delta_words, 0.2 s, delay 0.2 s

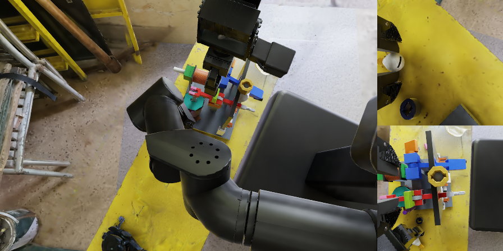R 73 638 246, 4 100 -3, -40 -1 -92, 36. L -50 892 71, -10 91 -40, 90 26 36, 31. Camera 913, 0 98 20, 100 0 0

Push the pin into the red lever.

R right 5 up 9 away 47 tipnear 3 cw 10 tipright 2 close 2 L left 1 ccw 1 close 31
